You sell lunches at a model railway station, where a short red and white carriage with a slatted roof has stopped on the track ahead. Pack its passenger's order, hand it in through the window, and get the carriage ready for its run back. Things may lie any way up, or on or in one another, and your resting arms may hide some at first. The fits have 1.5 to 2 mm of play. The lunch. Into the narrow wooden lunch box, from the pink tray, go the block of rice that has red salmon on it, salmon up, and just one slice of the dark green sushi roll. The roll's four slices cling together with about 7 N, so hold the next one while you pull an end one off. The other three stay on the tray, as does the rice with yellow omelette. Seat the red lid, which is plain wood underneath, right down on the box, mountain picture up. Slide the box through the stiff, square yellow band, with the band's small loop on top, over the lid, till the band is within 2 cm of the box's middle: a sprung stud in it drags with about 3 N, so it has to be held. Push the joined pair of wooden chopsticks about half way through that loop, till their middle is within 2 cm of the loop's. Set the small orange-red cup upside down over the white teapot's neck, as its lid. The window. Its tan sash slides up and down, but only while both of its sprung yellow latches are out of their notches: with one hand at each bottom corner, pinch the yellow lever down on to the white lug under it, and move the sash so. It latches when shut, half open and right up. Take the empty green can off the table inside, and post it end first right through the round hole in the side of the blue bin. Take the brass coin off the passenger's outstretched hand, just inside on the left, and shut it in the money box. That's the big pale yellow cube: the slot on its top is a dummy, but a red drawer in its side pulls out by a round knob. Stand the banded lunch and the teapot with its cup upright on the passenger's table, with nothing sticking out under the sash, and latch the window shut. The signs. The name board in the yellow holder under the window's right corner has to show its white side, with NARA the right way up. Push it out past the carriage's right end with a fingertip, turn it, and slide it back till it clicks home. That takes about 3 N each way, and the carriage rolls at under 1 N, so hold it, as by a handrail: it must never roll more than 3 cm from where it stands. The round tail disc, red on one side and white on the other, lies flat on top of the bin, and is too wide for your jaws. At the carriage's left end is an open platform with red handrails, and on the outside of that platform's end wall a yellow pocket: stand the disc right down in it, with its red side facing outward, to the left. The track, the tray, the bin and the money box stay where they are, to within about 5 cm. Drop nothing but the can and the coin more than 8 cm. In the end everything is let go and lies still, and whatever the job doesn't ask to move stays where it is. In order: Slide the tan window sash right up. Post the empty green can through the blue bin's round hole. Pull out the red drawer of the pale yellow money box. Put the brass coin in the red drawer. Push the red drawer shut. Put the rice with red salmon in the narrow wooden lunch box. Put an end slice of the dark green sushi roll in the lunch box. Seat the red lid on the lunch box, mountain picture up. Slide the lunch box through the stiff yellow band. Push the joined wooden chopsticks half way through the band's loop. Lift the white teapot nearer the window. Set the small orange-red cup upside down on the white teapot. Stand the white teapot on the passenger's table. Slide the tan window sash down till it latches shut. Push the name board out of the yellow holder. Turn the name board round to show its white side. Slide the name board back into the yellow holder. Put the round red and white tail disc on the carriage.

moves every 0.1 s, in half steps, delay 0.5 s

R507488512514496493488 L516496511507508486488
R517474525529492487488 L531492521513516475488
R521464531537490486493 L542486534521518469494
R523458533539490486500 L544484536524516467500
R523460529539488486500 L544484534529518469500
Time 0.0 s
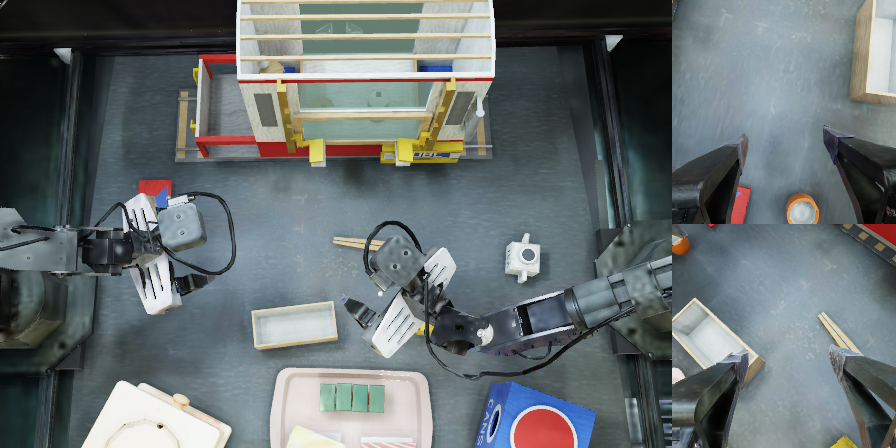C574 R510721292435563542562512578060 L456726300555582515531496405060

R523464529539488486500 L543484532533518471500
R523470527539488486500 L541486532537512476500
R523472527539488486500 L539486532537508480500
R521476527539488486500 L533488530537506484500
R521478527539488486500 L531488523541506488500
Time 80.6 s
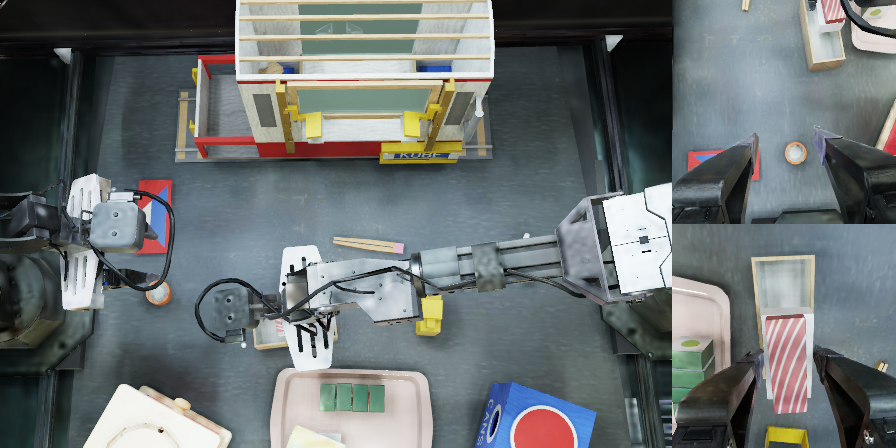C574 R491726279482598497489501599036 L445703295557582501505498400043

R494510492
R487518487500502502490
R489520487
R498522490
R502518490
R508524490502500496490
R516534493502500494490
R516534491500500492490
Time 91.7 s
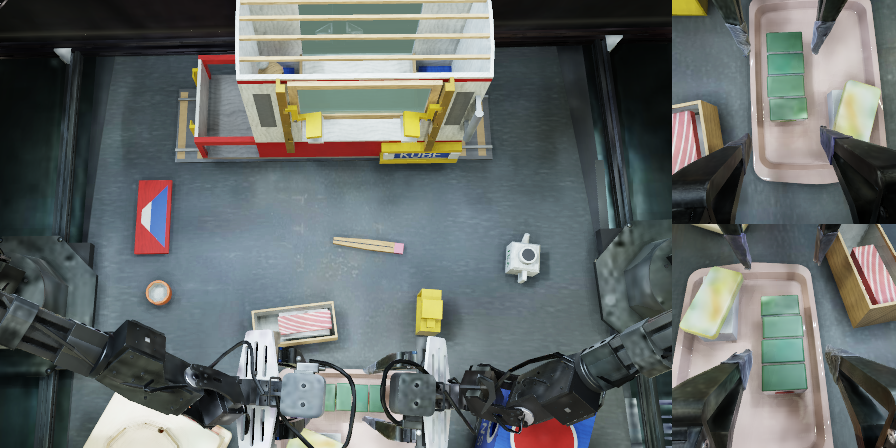C574 R512733254419558503504501600055 L493730254558581499500498400055

R484510501 L512524507
R486508501 L510522508
R488506501 L508520508
R494504498 L504516504
R498500492500500500500 L498512498500500502500
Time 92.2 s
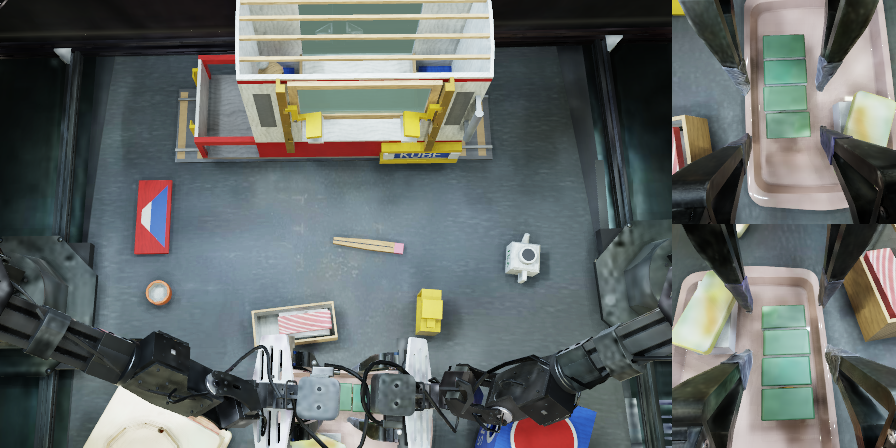C574 R508737254419558501502501600055 L497736253558581499500499400055

R502500492 L498510498
R502498496 L498510500
R500498494 L496510502
R502500494 L496512500
R500498494 L496510502
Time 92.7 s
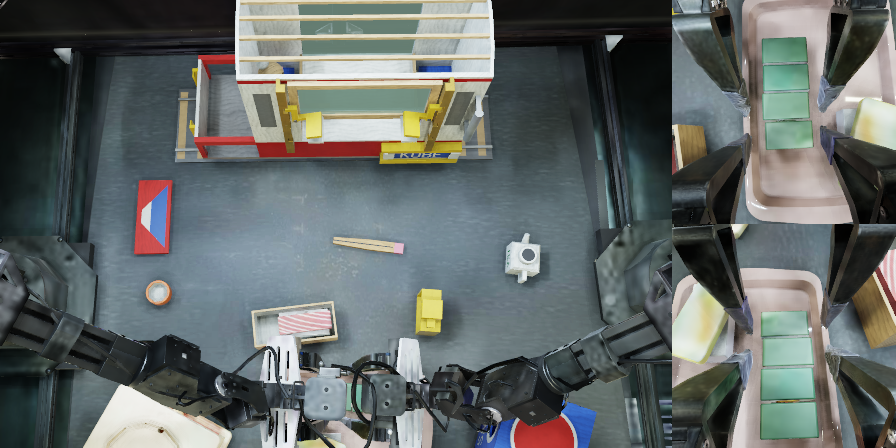C574 R505739254419558501502501600055 L499738253558581499500499400055

R500498494 L498510502
R502498496 L496508502
R500498496 L498504502
R500498494
R500496498
hold
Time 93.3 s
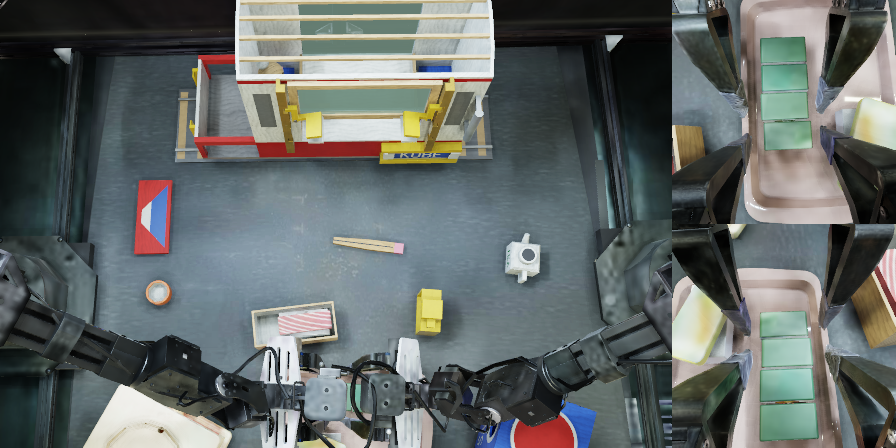C574 R505739254419558502503501600055 L499739253558581499500498400055

hold
R500498500500500500460 L498502500502500500460
R500500502500500500460 L498502500500500500460
R500496500500500500460 L498502500500500500460
R502500498500498500464 L500500504500500500465
R500498498500500500464 L500502504502500502465
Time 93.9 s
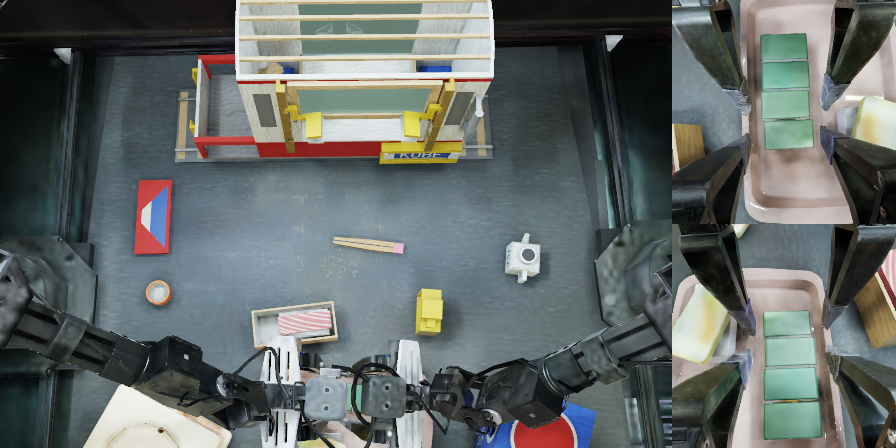C574 R505739253419558502503501600055 L499739253558582499500499400055

R500498498500500500464 L498500502500500502465
L486498499
L474492499
L470480499502502500490
L470470499
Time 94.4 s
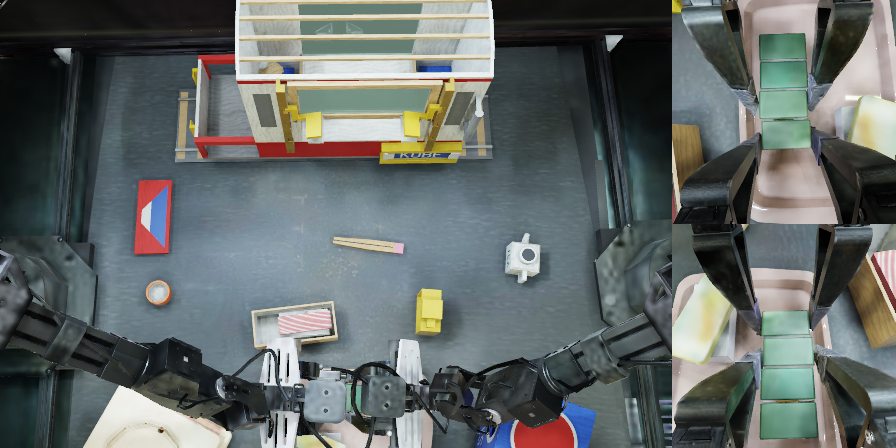C574 R505739253419558502502501600037 L499739253558582499499499400037

L484458495
L490454492
L494458490498502498490
L500462490496502496490
L505462488496502494490
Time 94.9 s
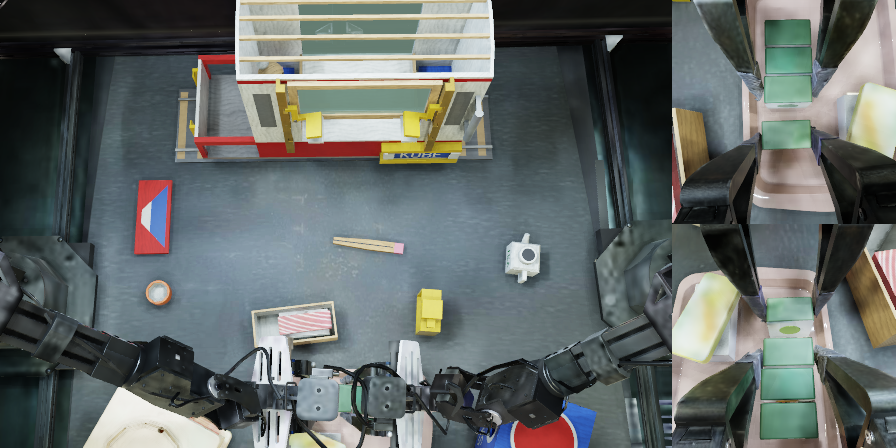C574 R505739253419558502502501600037 L495738254557582500500500400037

L505466488496502496490
L504470490
L509474488498504496490
L508476490498504494490
L508486494498502496490
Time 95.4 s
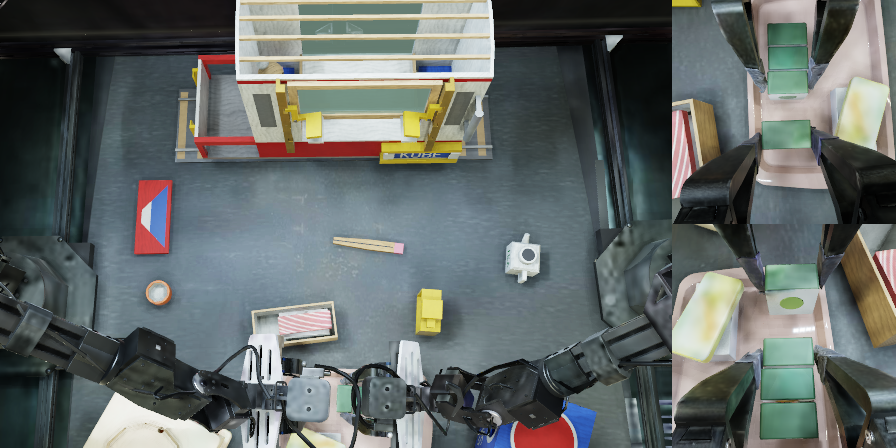C574 R505739253419558502502501600037 L493732254556583500500500400037

L508492496
L510494498498500498490
L508494498
L506496498
L508494498
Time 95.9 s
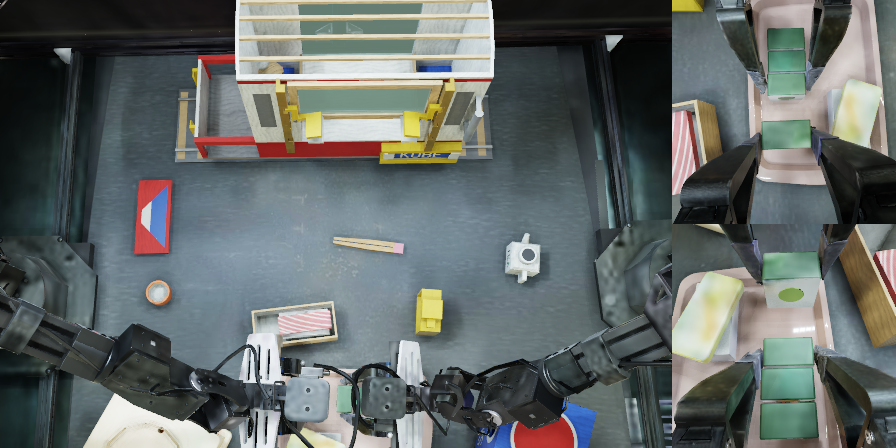C574 R505739253419558502502501600037 L493730253556583500500500400037

L508492498
L508494498
L506498500
L504496498
hold
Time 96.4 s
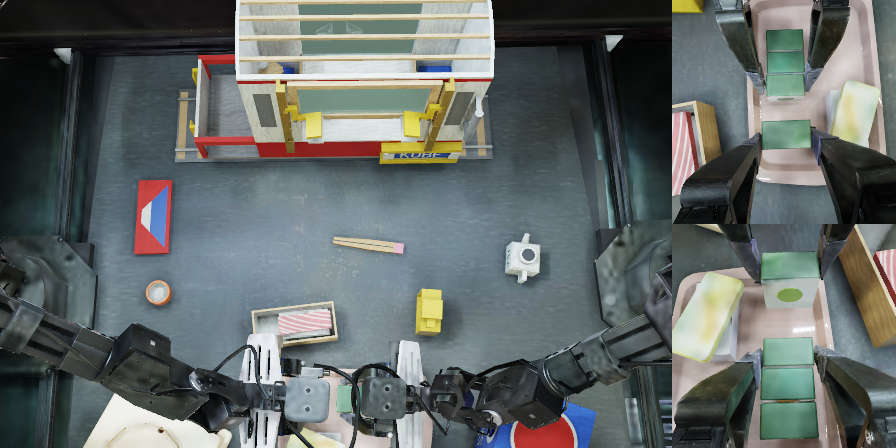C574 R505739253419558502502501600037 L493730253557582499500499400037

hold
hold
hold
R500500500500500500514
R500502502500500500513
R500500500500500500511
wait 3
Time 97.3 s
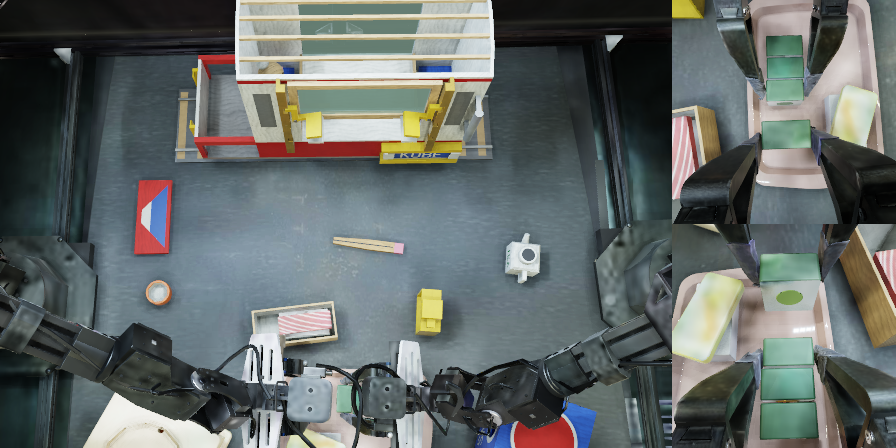C574 R505739253419558502502501600037 L494729253557582499500499400037

hold
R532478501 L486482507500496500490
R564454501 L473460513500494500490
R558466501 L457458528500490498490
R538494498 L440470543500488500490
R520512503 L450486534500490500490
R514514505 L456498544500492500490
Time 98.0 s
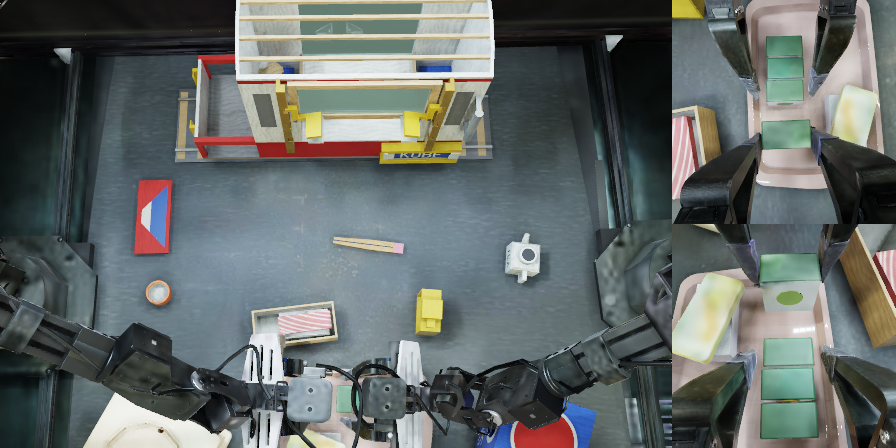C574 R505738253419558502503501600048 L494729253557582499500499400037

R514512503 L457508558500492502490
R510510500 L461508562500490502490
R504504500 L472508543500494502490
L476510533500496502490
R504504498 L479512531
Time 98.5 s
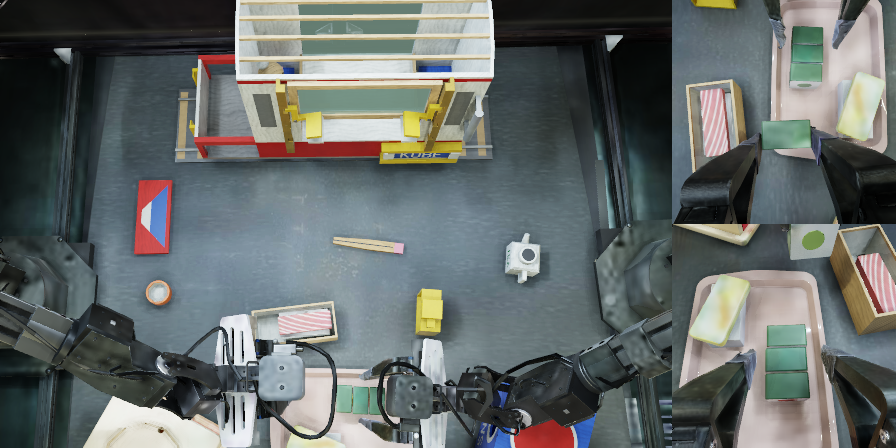C574 R512732253418557502503502600048 L486722259558581503507499400037

L478512533500496500490
L481512531
L483510523
L485508521500498502490
L485510519
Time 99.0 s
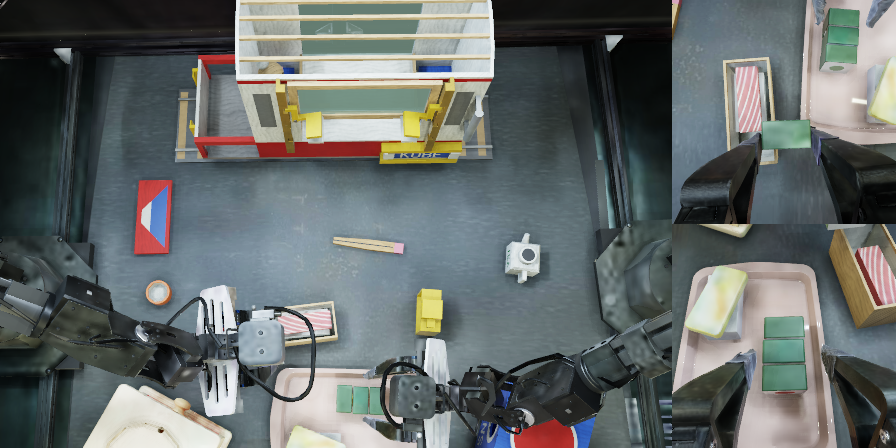C574 R513733253419558502503501600048 L481723269557582506511499401037

L485510517
L485510517500496502490
L487508513
L490508510
L492508506
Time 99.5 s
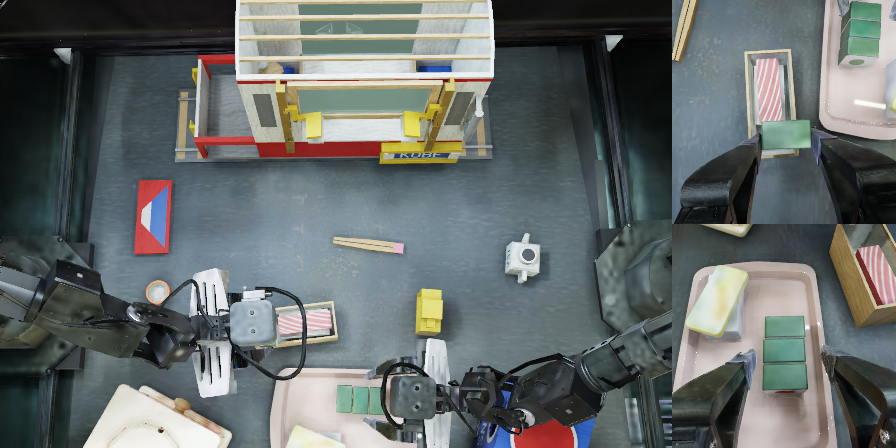C574 R513733253419558502503501600048 L478723274558581507513499401037

L492508506
L492506504
L492506504
L494506502
L498504502
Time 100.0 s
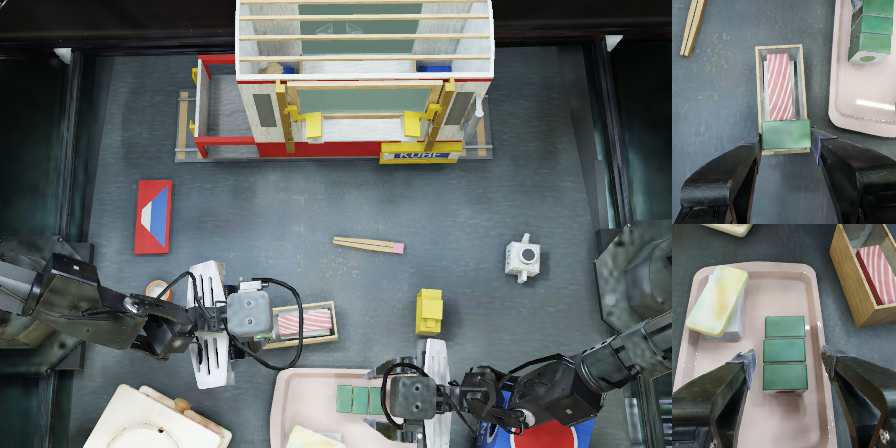C574 R513733253419558502503501600048 L477724276557581507514499401037

hold
hold
hold
hold
L510506500
L522510501
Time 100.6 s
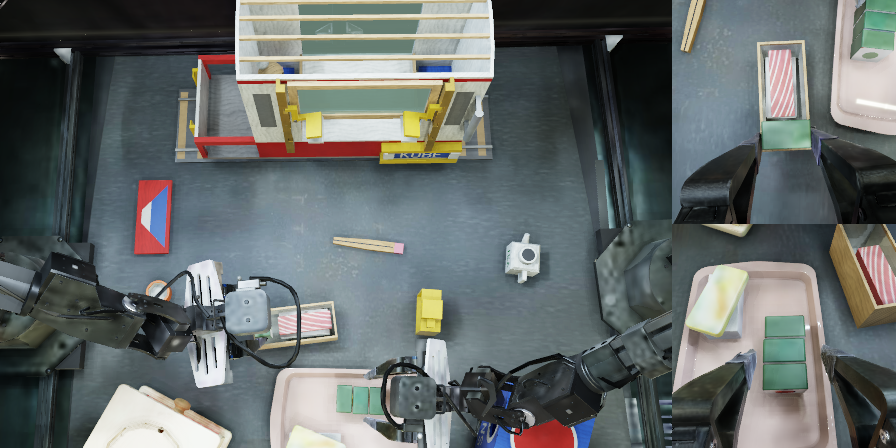C574 R513733253419558502503501600048 L476725277557582508514499401037

L516516501
L506514500500500502490
L500514496
L498518496
L496522494500502502490
L494522494
L494522494
L494518494
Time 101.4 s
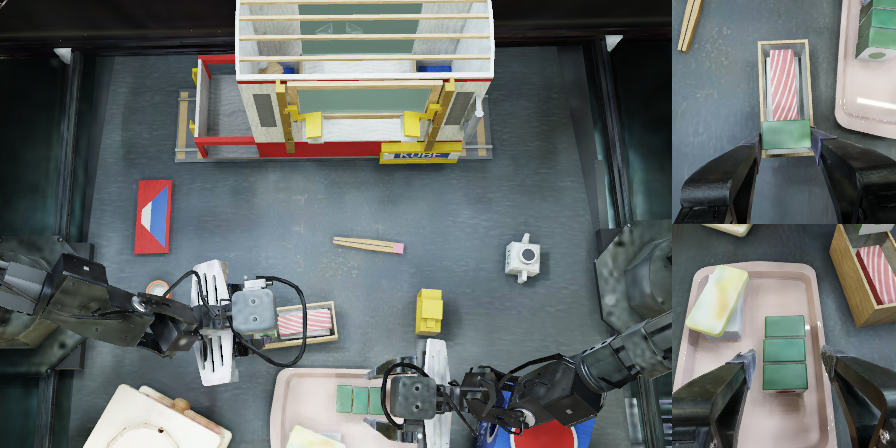C574 R513733253419558502503501600048 L478727277556582508515499401037

L492520492
L494518492
L492520492
L494518492
L496508496500504500490
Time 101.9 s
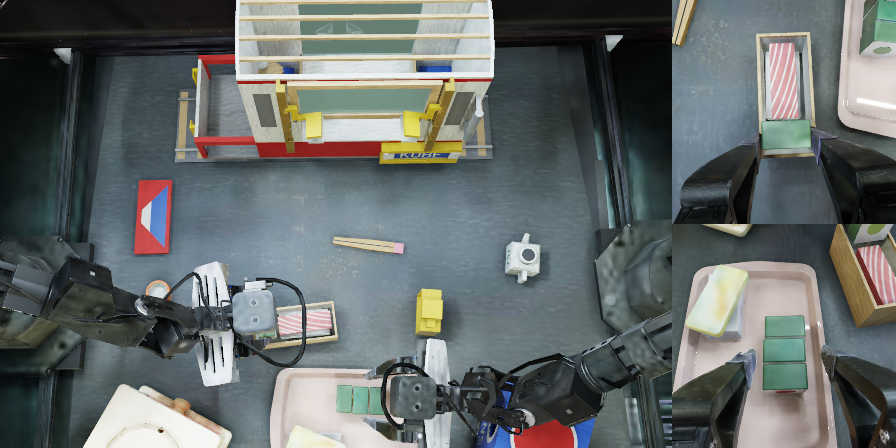C574 R513733253419558502503501600048 L477730277556582508515499401037

L498500500500502498490
hold
hold
hold
hold
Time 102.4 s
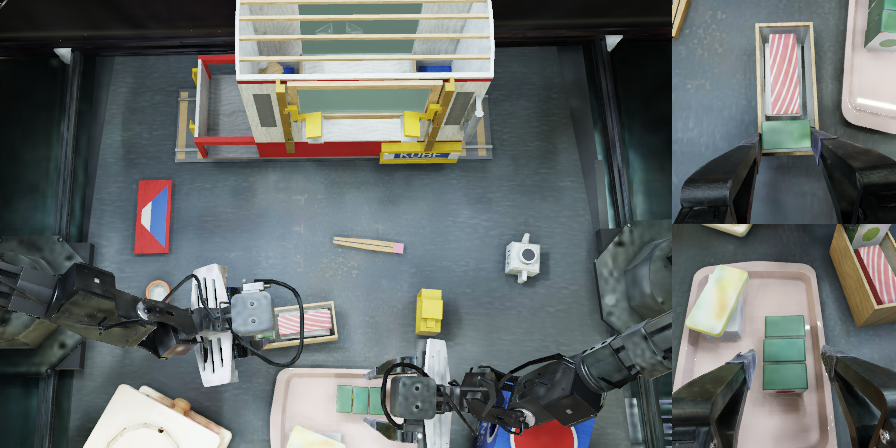C574 R513733253419558502503501600048 L477733277556582508515499401037

hold
hold
hold
hold
L498502502500500500514
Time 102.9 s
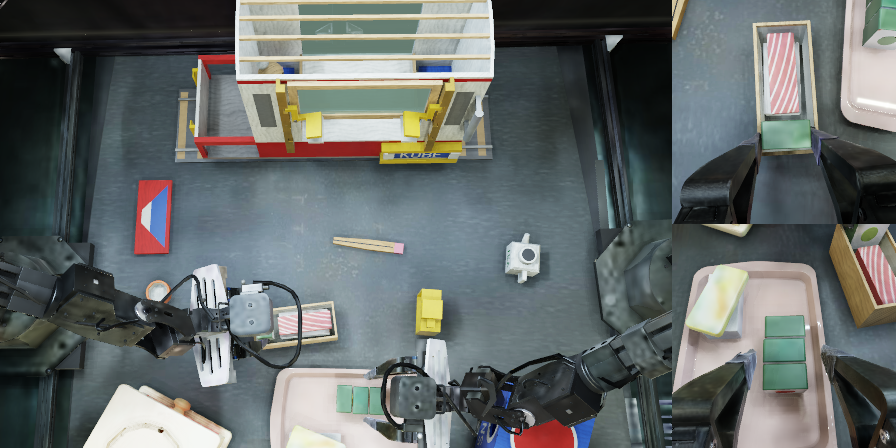C574 R513733253419558502503501600048 L476733277557582507514499401037

L500500500500500500511
L500500500500500500508
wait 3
L500482500
L500466500
L498456504498494500500
L496458510494488502500
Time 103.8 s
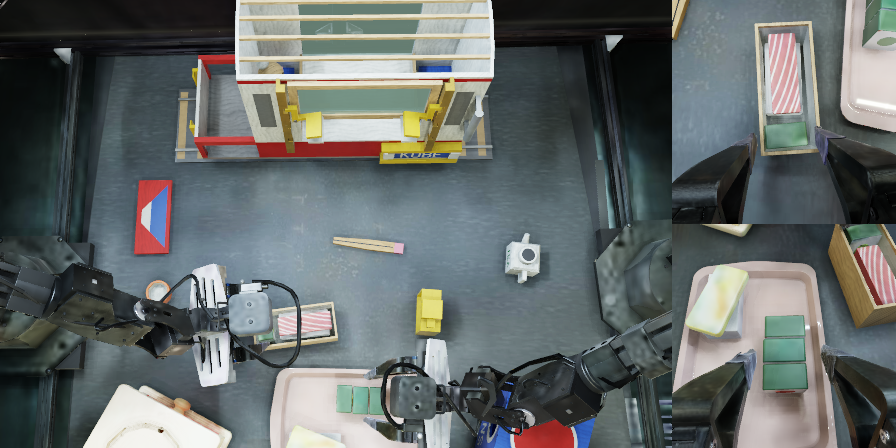C574 R513733253419558502503501600048 L476733277557582507514499401046

L483472521490476504500
L474486533486468507500
L468494541486462509500
L460504546485460511500
L454508544485460511500
L452508546485458511500
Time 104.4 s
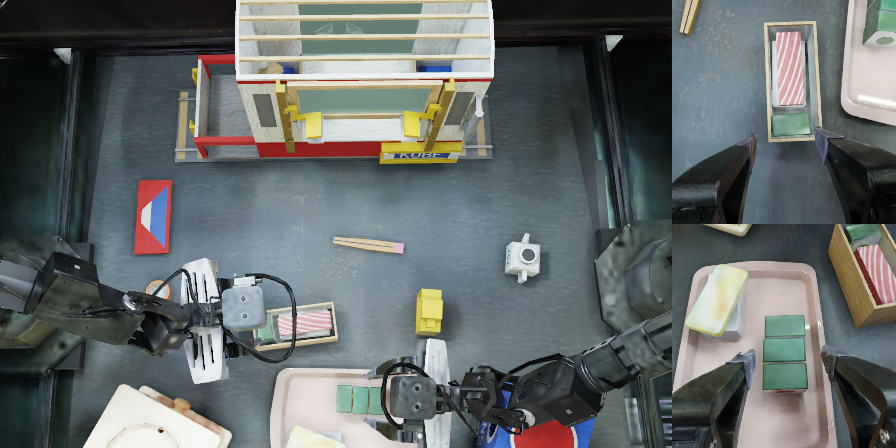C574 R513733253419558502503501600048 L473728278554583509518499402046

L454508546485458513500
L452510546485460513500
L452510546485460513500
L452512544485460513500
L452512544485460513500
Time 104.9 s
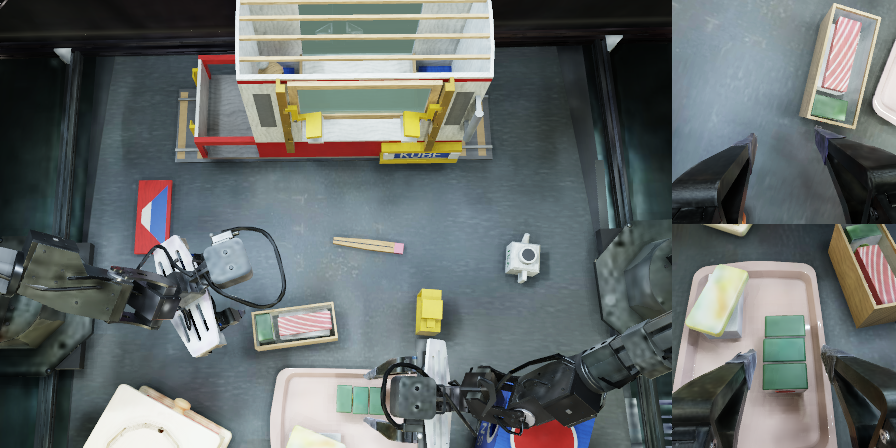C574 R513733253419558502503501600048 L466727287545588514545491411046

L452510544485462513500
L450510544485462515500
L450512544485462515500
L452510544485460513500
L454510544485460513500
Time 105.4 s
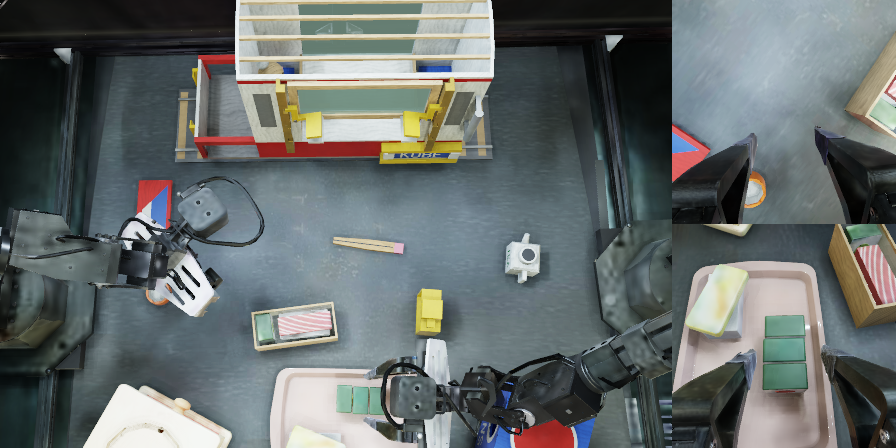C574 R513733253419558502503501600048 L456729297531594516572487431046

L454510542483460513500
L456510544483462513500
L460508542485464511500
L470504539490468510500
L477502531492476508500
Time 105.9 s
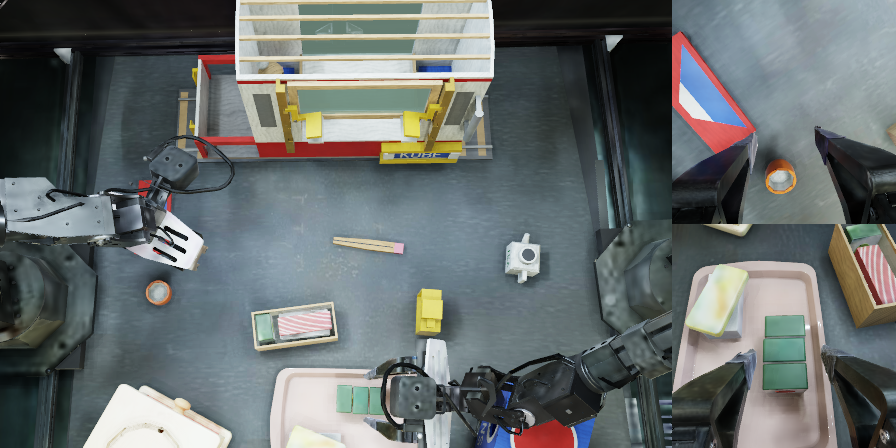C574 R513733253419558502503501600048 L445730306517598512590489458046

L489500522494486504500
L491500518496488504500
L491502516496488504500
L493500520496488504500
L493500518496488504500
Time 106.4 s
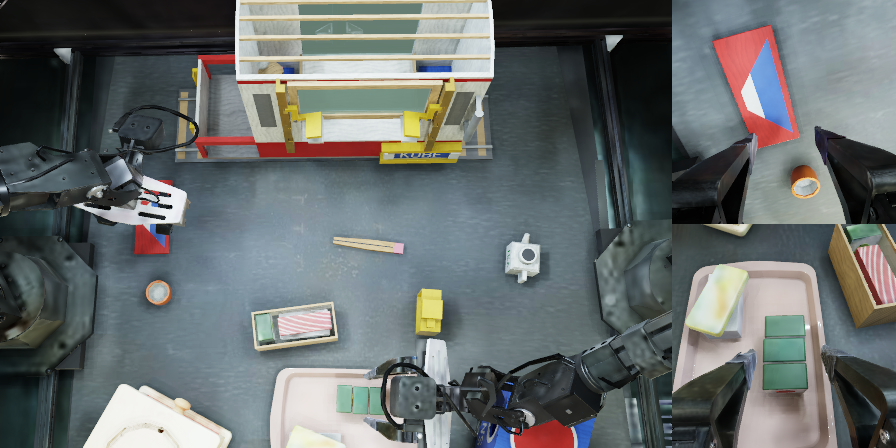C574 R513733253419558502503501600048 L435732314506600505599495485046

L493500518496488504500
L493500518496490504500
L493502518496488502500
L499500514498492502500
L502500508
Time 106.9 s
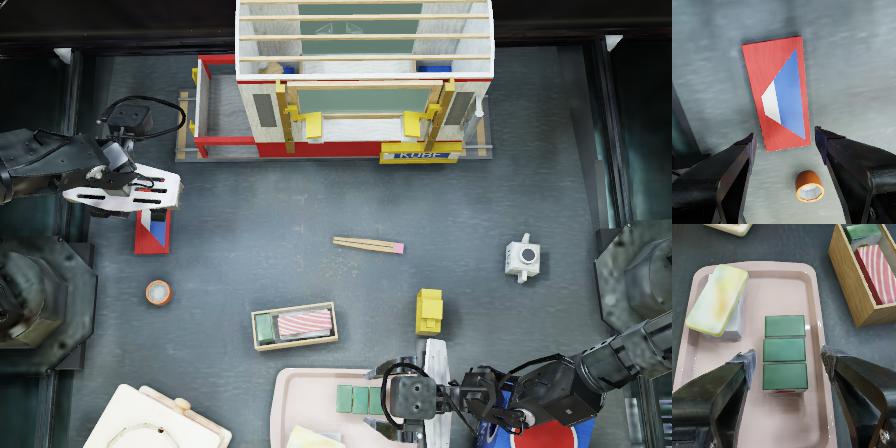C574 R513733253419558502503501600048 L432733317502600501600498495046

L506498506
L506498504
L506498506
L506498506
L504500504
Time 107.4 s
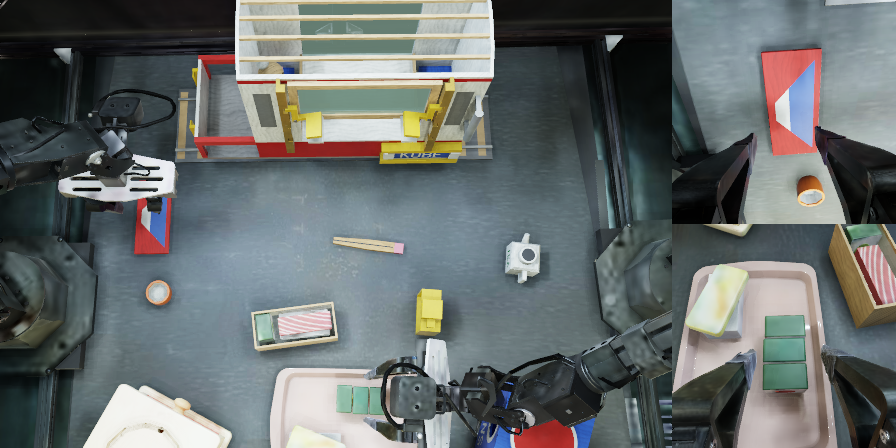C574 R513733253419558502503501600048 L430733319500600499600500502046

hold
hold
hold
hold
L500500500500500500514
L500500500500500498514
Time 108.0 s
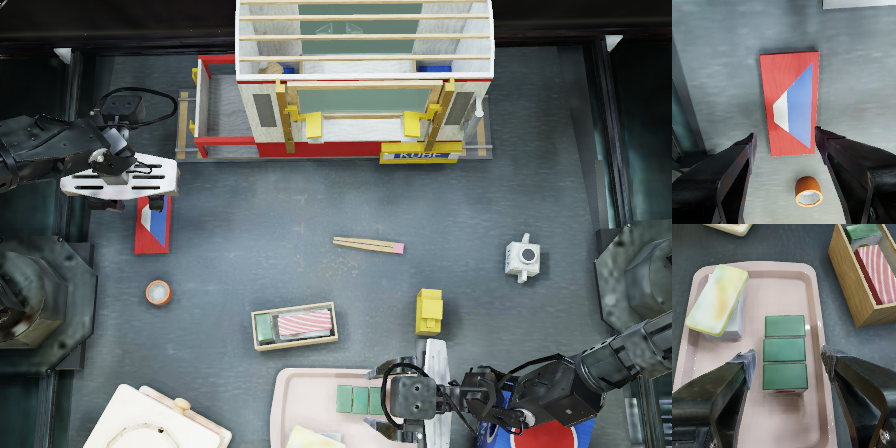C574 R513733253419558502503501600048 L431733320500600499600500502046

L500500500500500498508
hold
hold
hold
L504504492
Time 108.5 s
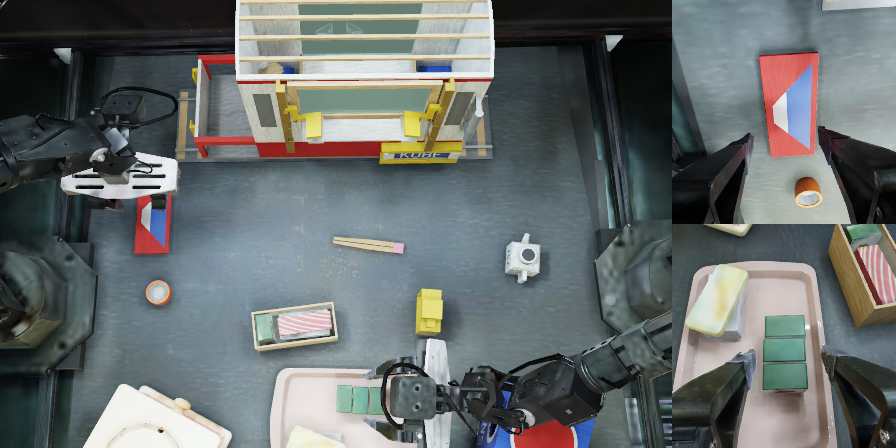C574 R513733253419558502503501600048 L431733320500600499600500502055

L511508488500498500500
L505522484
L499536480498500504500
L497546484
L495544488
L496532494
L494528492
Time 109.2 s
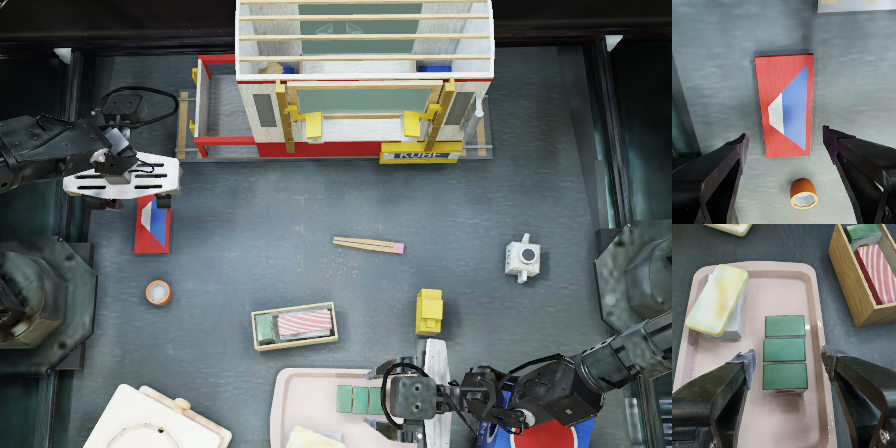C574 R513733253419558502503501600048 L432733320501600500600499504059

L494528492
L494522494
L494520492
L494520492
L494518492
